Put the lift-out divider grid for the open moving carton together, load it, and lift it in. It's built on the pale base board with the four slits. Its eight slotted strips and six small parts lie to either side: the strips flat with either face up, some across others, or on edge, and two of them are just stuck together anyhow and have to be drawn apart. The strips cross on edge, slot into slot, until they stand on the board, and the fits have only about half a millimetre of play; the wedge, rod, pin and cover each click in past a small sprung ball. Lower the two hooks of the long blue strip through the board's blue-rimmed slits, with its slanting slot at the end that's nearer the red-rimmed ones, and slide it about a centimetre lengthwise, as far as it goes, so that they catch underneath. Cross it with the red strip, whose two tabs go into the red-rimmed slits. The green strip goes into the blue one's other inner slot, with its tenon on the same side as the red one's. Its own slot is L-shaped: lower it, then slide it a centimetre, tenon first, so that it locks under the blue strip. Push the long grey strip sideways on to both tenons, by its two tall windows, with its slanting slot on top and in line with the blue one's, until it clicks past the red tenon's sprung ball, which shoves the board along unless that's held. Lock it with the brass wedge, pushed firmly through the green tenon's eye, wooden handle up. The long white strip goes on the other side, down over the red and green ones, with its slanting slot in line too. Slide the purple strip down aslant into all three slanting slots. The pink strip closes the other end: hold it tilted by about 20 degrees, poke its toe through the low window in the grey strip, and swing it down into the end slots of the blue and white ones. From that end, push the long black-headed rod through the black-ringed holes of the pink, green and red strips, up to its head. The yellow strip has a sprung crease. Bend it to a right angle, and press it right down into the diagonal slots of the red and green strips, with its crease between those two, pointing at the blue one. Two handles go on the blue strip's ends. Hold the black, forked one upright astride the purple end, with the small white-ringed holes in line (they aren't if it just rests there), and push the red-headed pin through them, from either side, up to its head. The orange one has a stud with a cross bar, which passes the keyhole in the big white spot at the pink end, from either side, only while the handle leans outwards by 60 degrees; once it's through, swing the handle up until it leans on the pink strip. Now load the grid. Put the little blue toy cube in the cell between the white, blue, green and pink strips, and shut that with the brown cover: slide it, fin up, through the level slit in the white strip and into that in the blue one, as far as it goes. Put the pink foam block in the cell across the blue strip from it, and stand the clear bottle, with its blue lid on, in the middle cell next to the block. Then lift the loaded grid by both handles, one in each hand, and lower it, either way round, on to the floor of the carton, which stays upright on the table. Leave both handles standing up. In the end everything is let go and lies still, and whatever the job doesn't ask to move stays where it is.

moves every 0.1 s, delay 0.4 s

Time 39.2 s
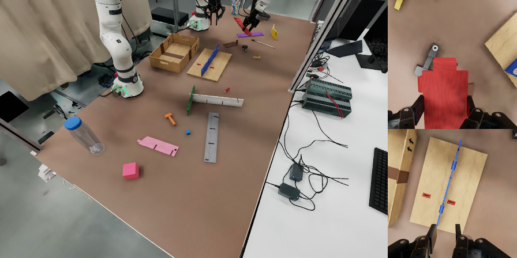C554 R528633561505600499599495490032e418551508 L598676624464593505413468462063e548556695

R523511528497506471500 L450476441498515514490
R518511516499507471500 L450477441497515515490
R512512506501508471500 L450477440496517516490
R507512501502509472500 L451478440495518518490
R512521496503508479500 L456481444493518519490
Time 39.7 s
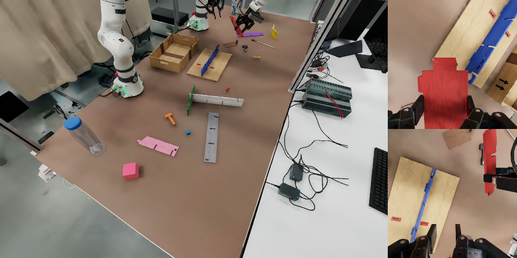C554 R539634589540591490591460495032e420557520 L575665598450587507414452483063e549561687

R520530494504506486500 L461484449492518519490
R519526491503504492500 L477492467496513514490
R516519492502504496500 L491497482499508508490
R509513494501503498500 L500500494502504504490
R504507497501503499500 L502499500503502501490
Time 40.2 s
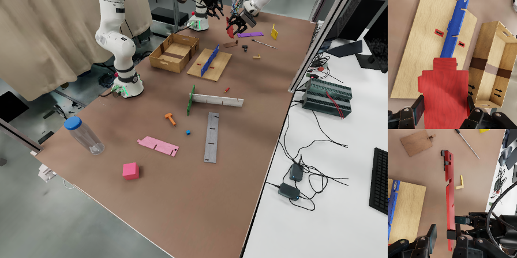C554 R544638593567573487572432489032e418557523 L555656576435576510425435509063e554571676

R504505497 L501498503504502500490
R503505497 L499498504504502500490
R503505497 L498500504504501499490
R503505497 L499502502503500498490
R502504498 L501504502503499498490
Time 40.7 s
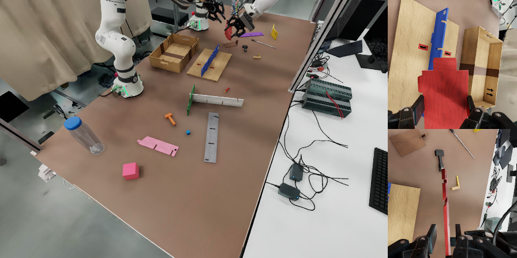C554 R548641592569571487570430488032e419558524 L553655570430571511431429515063e557579670

R502502499 L502504502502499498490
L503503503
R501498501 L503502502
R501498501 L502501502
hold
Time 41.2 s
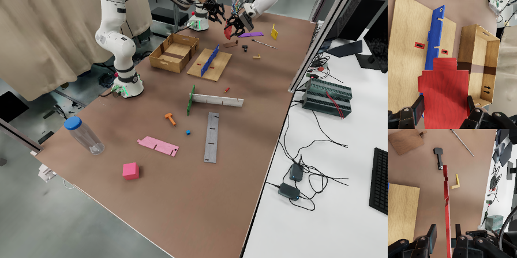C554 R548643591569571486569429486032e419559525 L552654571430570513432428515063e557580669

hold
hold
hold
R508509498
R515517496
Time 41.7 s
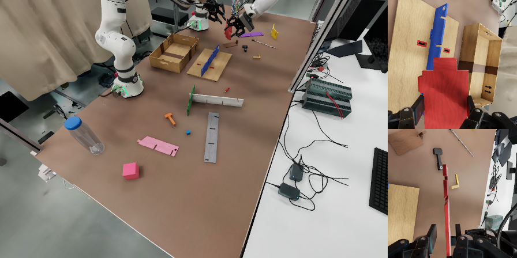C554 R548643591569571486569429486032e420559525 L553655571430570514431429514063e557581669

R519520496
R521521497
R519518498
R517514499
R513509500
R510506501
R507503501
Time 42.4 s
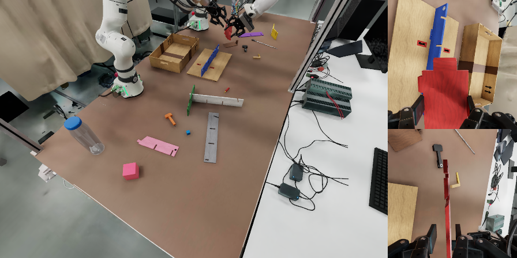C554 R553648589569571485569429486032e422562527 L553655571430570514431429514063e557580669

R504501501
R503500501
R502500501
R502500501
R502501500
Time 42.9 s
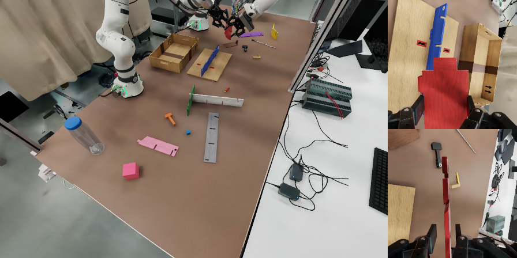C554 R556652589570570485569429486032e425564529 L553655571431571514431429514063e557580669

hold
hold
hold
R499500502
R498500502
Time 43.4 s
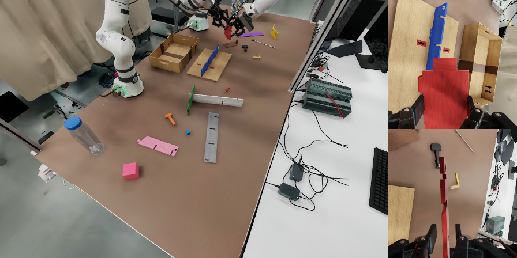C554 R557651589570570485569429486032e425564529 L553655571431571514431429514063e557580669

R498500501
hold
hold
hold
R499500499500500501468
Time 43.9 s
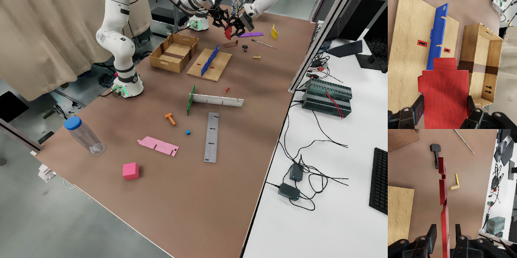C554 R557652589570570486569429486032e426565528 L553655571431571514431429514064e557580669

R499500500500500501468
R499500500500499501470
R500499500499499501479
R500499500499500501488
R499499500500500500493
R499499500500500500493
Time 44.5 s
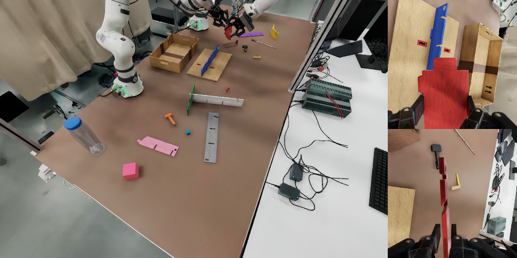C554 R557652589569571486569429486011e426565528 L553655571431571514431429514064e557580669

R499499500500500500493
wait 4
L500499499500500500520
L500499499500500500520
L500499499500500500520
L500500499500500500514
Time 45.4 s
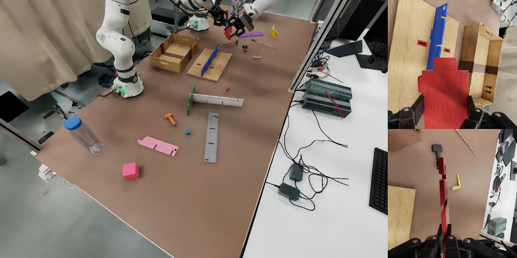C554 R557652589569571487570430486007e426565528 L553655572431571514431429514063e557580669

R501499497 L500500500500500500505
R501499497
R501499497
hold
hold
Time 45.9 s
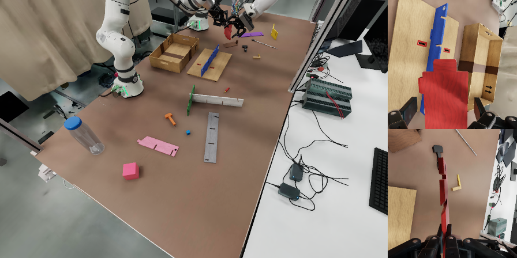C554 R557652590569571487570430486007e426565528 L553655571431571514430429514084e557580669

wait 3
L511489497
L522478495
L536467496498499500476
L546464499497497500476
R497501497506506502493 L557470514494494500478
R495502494513513505493 L564478527491492501489
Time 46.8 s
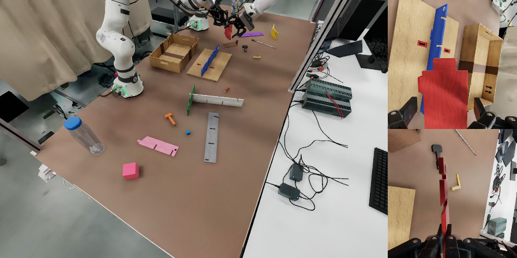C554 R557652589569571487570430486007e426564528 L554653571431571513430430515084e558580670

R491503491518519507493 L566485543489491501500
R489504489521522508493 L563488551487490501500
R486505487521524508493 L557492557487490501500
R482507484521525508493 L551495560487490500500
R479509481520525509493 L545498559485489499500
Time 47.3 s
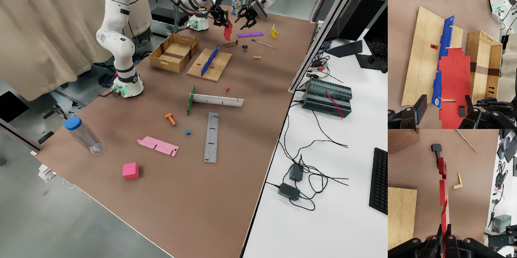C554 R557652588566574487571433478007e426564527 L573642574432573503428433516059e561579674

R476510480520526509493 L542501557483487498500
R475511477519527509493 L524501541488490498500
R473511476519527509493 L508501525493493499500
R472512475518528510493 L496500509497497499500
R471512474517528510493 L491499498
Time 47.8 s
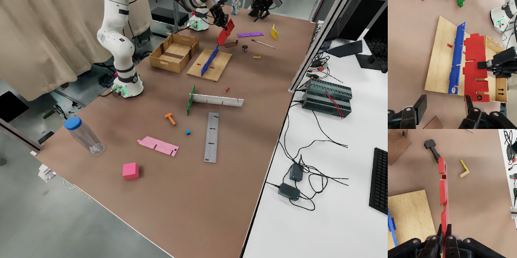C554 R553654582554583488566450444007e426562524 L598640594433572481426436519060e564568692

R471512473516529510493 L493499496
R471513473515529510493 L496498496
R471514474514530510493 L498499498
R472514474513530511493
R473515476512531511493
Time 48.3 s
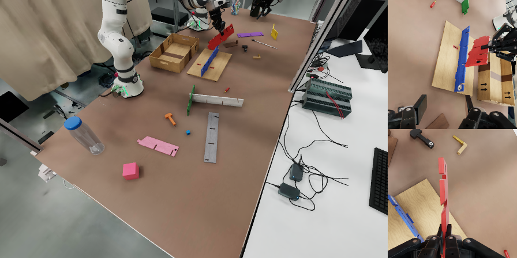C554 R545658573540591492547472416007e424558518 L603640603436571471423439520060e560562700

R474515477511531511493
R476516478509531511493
R477516479508532511493
R480517482507532511493
R483517484507532511493
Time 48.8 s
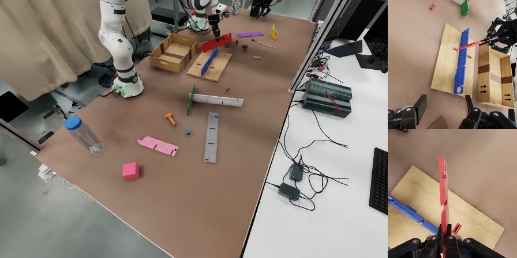C554 R536664562522597495514492401007e423555513 L602640603436571470423439519060e559561700

R486518486506531511493
R489520488504530510493
R495524492502522507493
R499527496501514504493
R502529499500509502493
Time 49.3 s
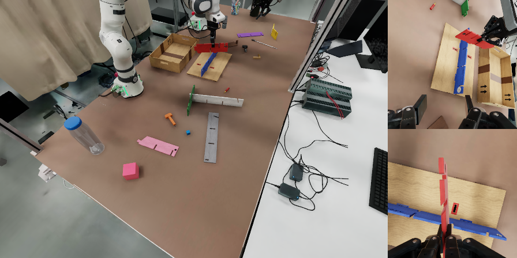C554 R529670555508600498481500402007e423555511 L602640603436571470423439519060e559561700

R503529500500507501493
R506522501500506500493
R507515501501505499493
R507509502501504498493
R507506502501504498493
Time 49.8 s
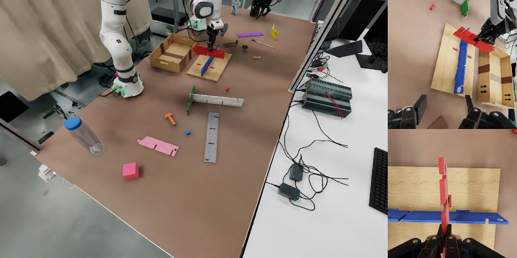C554 R525677552499600500464500407007e425556512 L602640603436571470423439519060e559561700

R506505501501504498493
R506505501501504499493
R505505501500504499493
R504504501
R503503501
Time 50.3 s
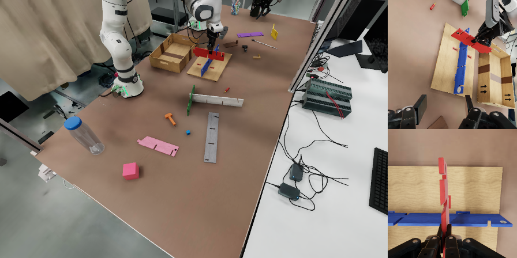C554 R525680552499600500463499407007e427558513 L602640603436571470423439519060e559561700

R502501501
hold
R502498500
R502498500
hold
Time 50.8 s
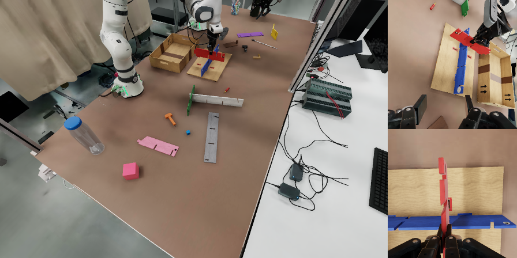C554 R526682552500600500459500409007e428558513 L602640603436571470423439519060e559561700

hold
hold
hold
hold
R499502499
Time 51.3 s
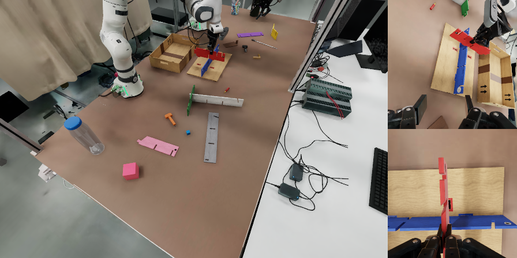C554 R527681553500600500459501409007e428558513 L602640603436571470423439519060e559561700

R499504498
R499505499
R500506499
R500505499
R501503500
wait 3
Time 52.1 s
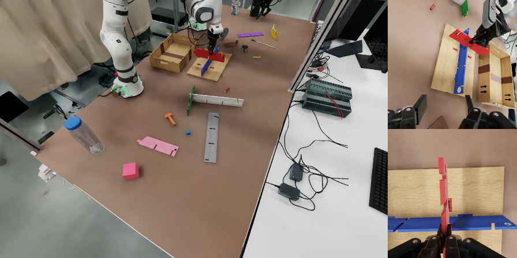C554 R526683552500600500459500409007e428559514 L602640603436571470423439519060e559561700

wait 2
R501501501
R501503500
R500504500
R500504500
R500503500
R500502500
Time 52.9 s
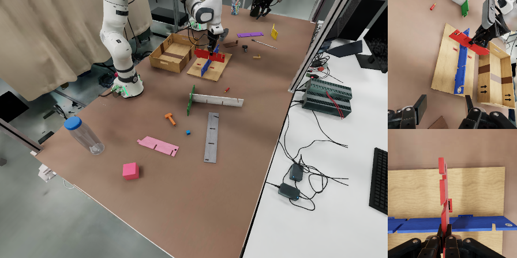C554 R527683553500600500459500409007e429559514 L602640602436571470423439519060e559561700

hold
hold
R500501500
R499502500
R499503500
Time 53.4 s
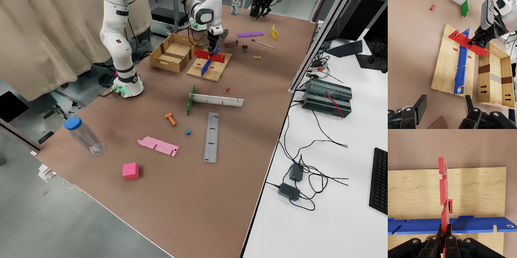C554 R527685553500600500459500409007e429560514 L602640602436571470423439519060e559561700

R499504500
R499504499
R499503499
R499502500
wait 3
R499504499
R499507499
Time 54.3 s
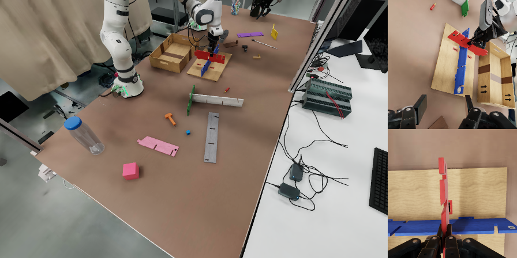C554 R527686553500600500459500409007e430560515 L602640602436571470423439519060e559561700

R499511499
R498513499501500500493
R498514500
R498514500
R498510500
R498507500
R498504500
R498501500
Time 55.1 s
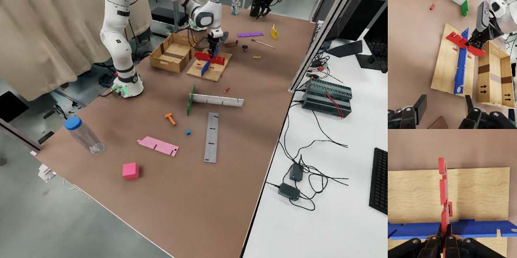C554 R527689552501600500459500409007e431561515 L602640603436571470423439520060e559561700

R498500501
R498500500
R498500500
R498500500
hold
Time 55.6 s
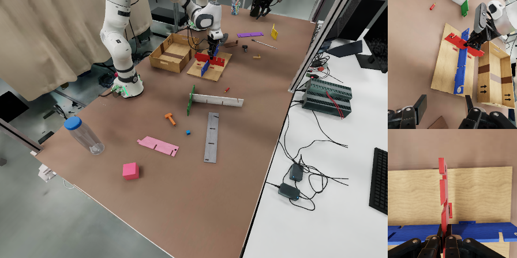C554 R527691552500600500459500409007e432562516 L602640603436571470423439520060e559561700

hold
R499498500
R499498500
R499498500
R499499500
R499501500
R499503500
R499505500
R499508500
R500510500500500499493
R500509500
R500508500
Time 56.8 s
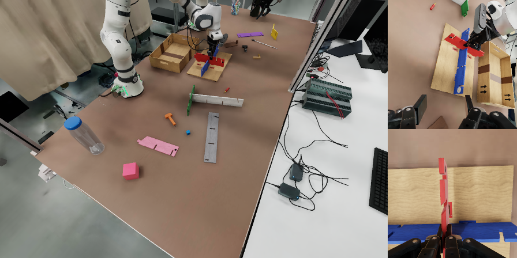C554 R527692552500600500459500409007e432562516 L602640603436571470423439519060e559561700

R501506500
R501505500
R501505499
R501505499
R502504499
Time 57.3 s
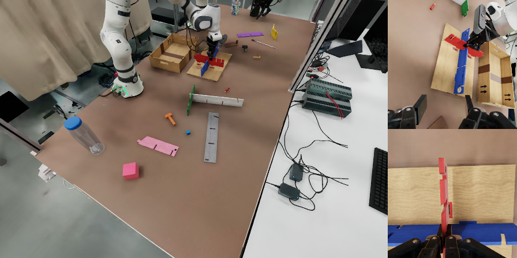C554 R526693553501600501459501409007e432562516 L602640603436571470423439519060e559561700

R502502500
hold
hold
R502499500
R502499500
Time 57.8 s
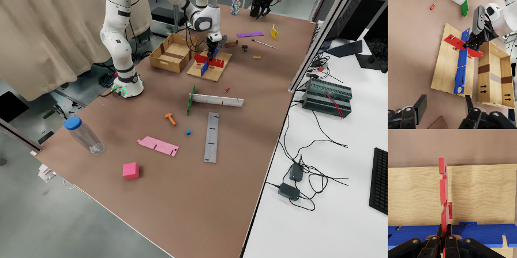C554 R526695552501600501459501409007e432563516 L602640603436571470423439519060e559561700

R502499500
hold
hold
hold
hold
hold
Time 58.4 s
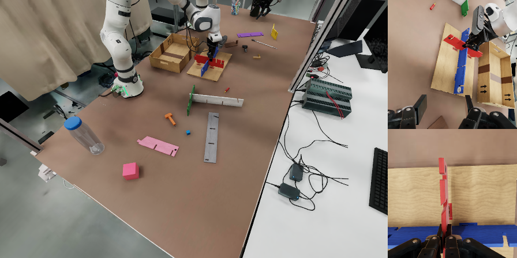C554 R527695552501600501459501409007e433563516 L602640603436571470423439519060e559561700

R499502500
R499505500
R499508500
R499510500
R499508501
R500506501
R500503501
R500502501
hold
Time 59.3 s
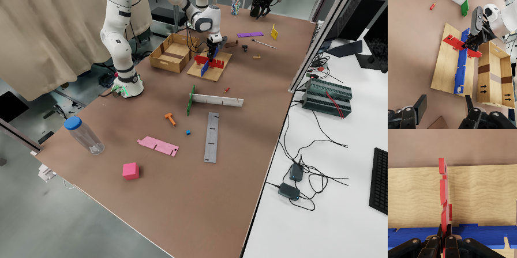C554 R527697552501600500459500409007e433564517 L602640603436571470423439519060e559561700

hold
hold
hold
hold
hold
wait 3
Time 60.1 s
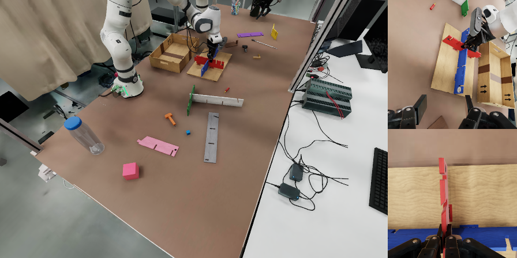C554 R527697552501600500459500409007e434564517 L602640603436571470423439519060e559561700

hold
hold
hold
hold
R499500499
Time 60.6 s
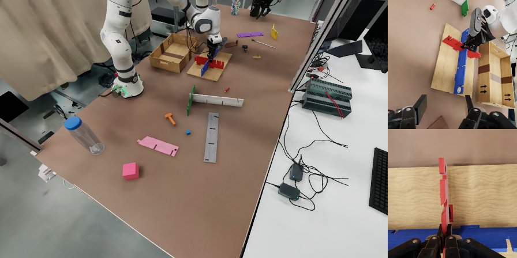C554 R527698553501600500459501409007e434564517 L602640603436571470423439519060e559561700

R499501499
R499502499
R499502499
R499502499
R499502499
R499502499
R499502499
R500502500
R500502500
R501503500
R501504500
R501506500
R501505500
R501505500
R501503500
R501503501
R500503501
